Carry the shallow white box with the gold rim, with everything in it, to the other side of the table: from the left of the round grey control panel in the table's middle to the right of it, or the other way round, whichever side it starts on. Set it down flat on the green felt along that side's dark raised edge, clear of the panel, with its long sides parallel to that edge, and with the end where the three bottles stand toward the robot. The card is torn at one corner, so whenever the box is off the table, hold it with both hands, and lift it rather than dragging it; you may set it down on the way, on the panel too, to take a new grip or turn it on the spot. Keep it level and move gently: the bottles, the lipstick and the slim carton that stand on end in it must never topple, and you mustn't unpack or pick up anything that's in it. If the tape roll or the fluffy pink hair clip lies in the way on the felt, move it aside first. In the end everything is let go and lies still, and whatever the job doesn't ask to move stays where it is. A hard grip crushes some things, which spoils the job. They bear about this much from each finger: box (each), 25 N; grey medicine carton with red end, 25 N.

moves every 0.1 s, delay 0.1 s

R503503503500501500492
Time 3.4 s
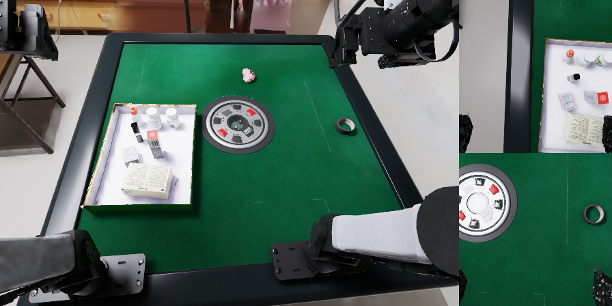C556 R561563342494589546600502509094 L425561332495587549600500509094

R505506506500502500492
R512516512499505501495
R518524517498507501500
R526535523496510502500
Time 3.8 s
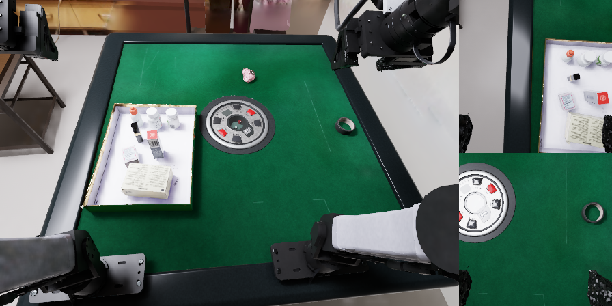C556 R564567344495590544600503506087 L425561332495587549600500509094

R529540527496512502500
R533545529495514501500
R535548530495515501500
R538550530495516500500
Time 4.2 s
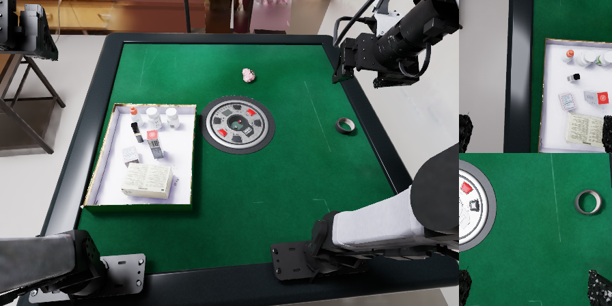C556 R572582350497593536600506493087 L425561332495587549600500509094

R541553530494517500500
R540553528493517499500
R540553527493517499500
R537550523493516499500
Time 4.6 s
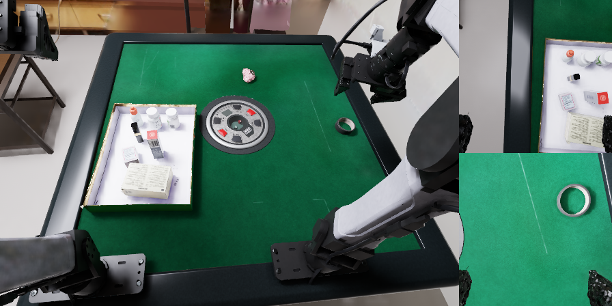C556 R584600359501597526597506476087 L425561332495587549600500509094

R535547520493516498500
R530539518495514498500
R527531518496512498500
R522518516498509497500
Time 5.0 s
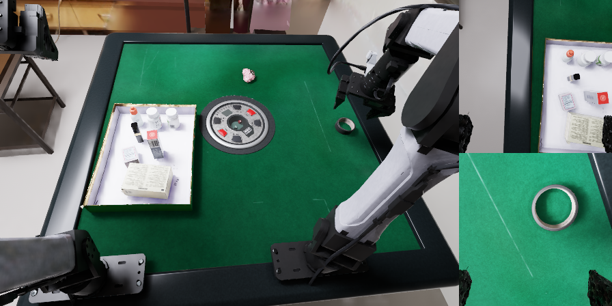C556 R592617363503599515593503462087 L425561332495587549600500509094

R518511513499506497500
R512504507500504498500
R508500505500503498500
R507499503
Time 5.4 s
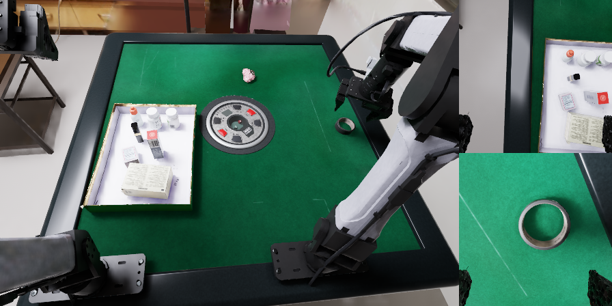C556 R595619365504599515591502460087 L425561332495587549600500509094

R506499504
R506499503
R505499503
R505500502
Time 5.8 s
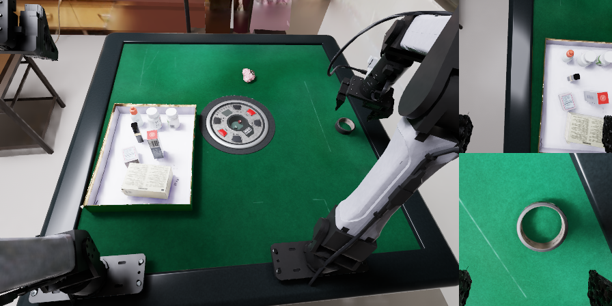C556 R595619366505599515591502459087 L425561332495587549600500509094

R503501500
R502501499
hold
hold
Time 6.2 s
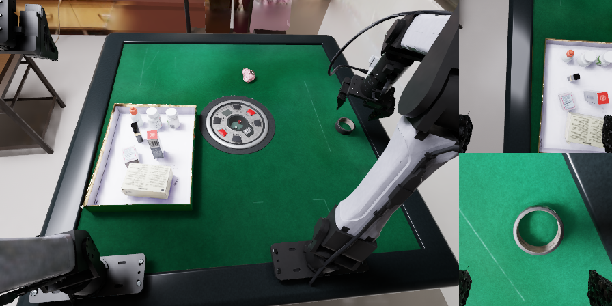C556 R596619366506599515591501458087 L425561332495587549600500509094

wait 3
R501502501
R502505503501499500500
R505511504
R507516506
R507522508
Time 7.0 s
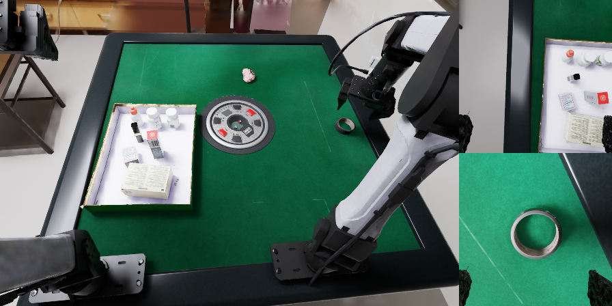C556 R598620367506599515590501457087 L425561332495587549600500509094

R505527508
R503528507
R501529505
R499529501
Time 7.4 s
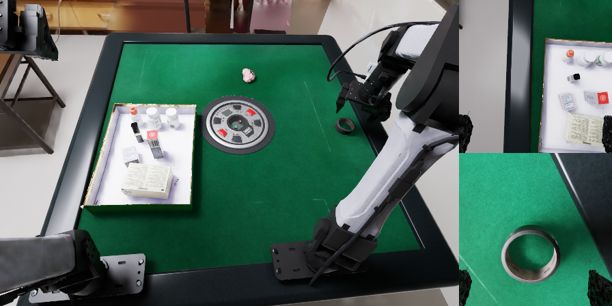C556 R600627370507599515590501457087 L425561332495587549600500509094

R498528500
R497523499
R497519499500498501500
R497514498499498501494
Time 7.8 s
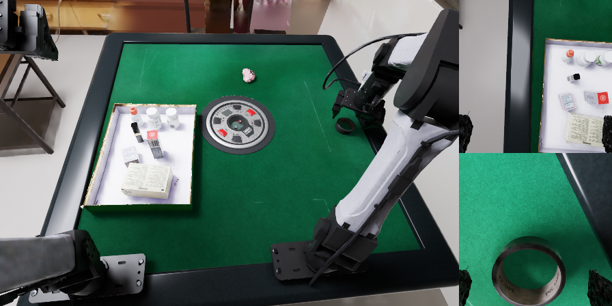C556 R600633370507599515590500457087 L425561332495587549600500509094

R496511497499498501494
R496508496499498501488
R496507497500498501488
R496507496500498501488
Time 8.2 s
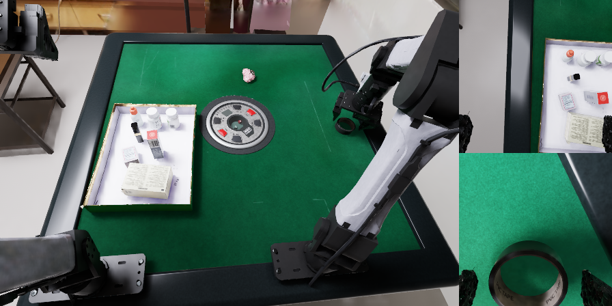C556 R600634370507599515590500457072 L425561332495587549600500509094

R496507496499498501488
R496506496499498501488
R497503499500498501488
R497503498500498501488
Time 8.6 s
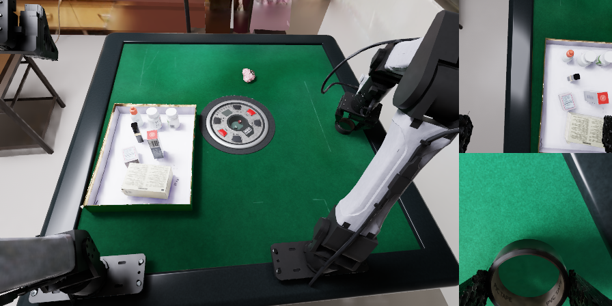C556 R600636369507599515590500457057 L425561332495587549600500509094

R497502498499498501488
R497498496498498501494
R497494495498499501494
R497485495498499501494
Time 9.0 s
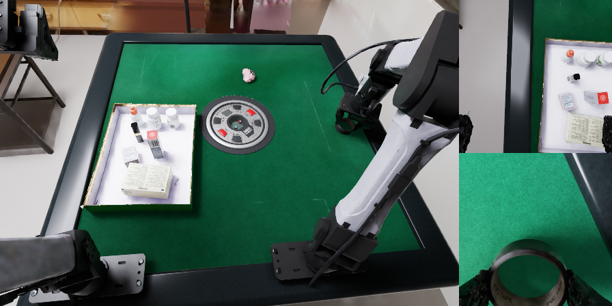C556 R600636369507599515591500458056 L425561332495587549600500509094

R497477495498499501504
R498473498499499501500
R499468501501500500500
R501470504
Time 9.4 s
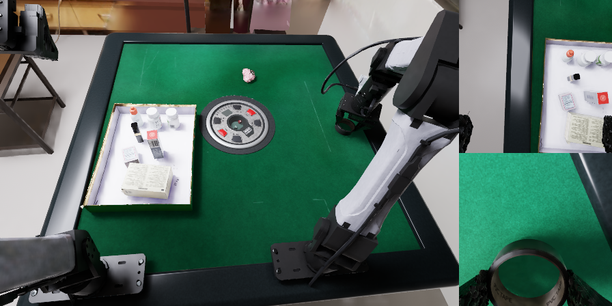C556 R599635368506599512591500458056 L425561332495587549600500509094

R501473504503500499500
R501474503503500499500
R501474504503500499500
R501474505504500499500
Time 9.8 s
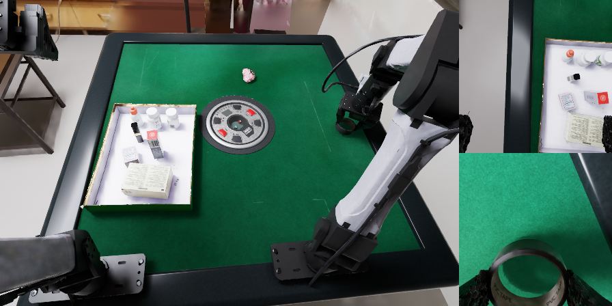C556 R599634368505599511591500458056 L425561332495587549600500509094

R502474505504500499500
R501477505504500499500
R501484503
R500494500
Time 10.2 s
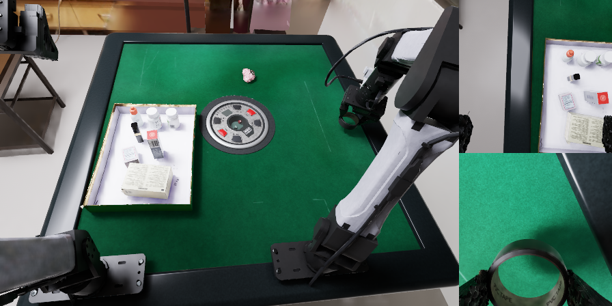C556 R600628370507599516591500459056 L425561332495587549600500509094

R499502498
R499503499
R499503500
R499503500
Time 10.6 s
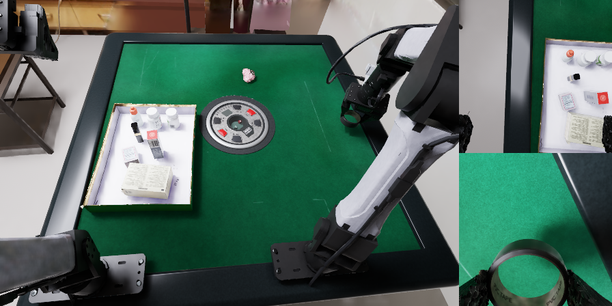C556 R600627369506599515591501458056 L425561332495587549600500509094

R499503501
R500503500
R500503500
R500503500
R500503500
R500503500
R497502502
R494501504498499500500
R487499511498497501500
R483497518498496500500
R475499526498494501500
R469504528496493501500
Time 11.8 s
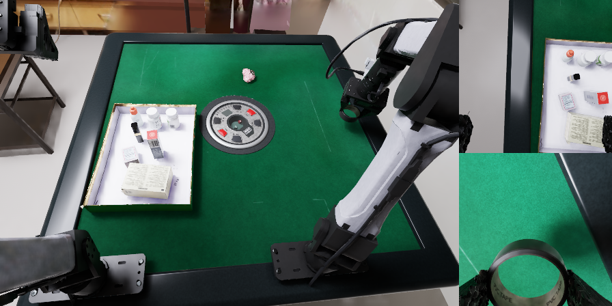C556 R597624375506598518593501463056 L425561332495587549600501509094

R466508530495492501500
R465509531494492501500
R465509531494492501500
R465509531494493501500
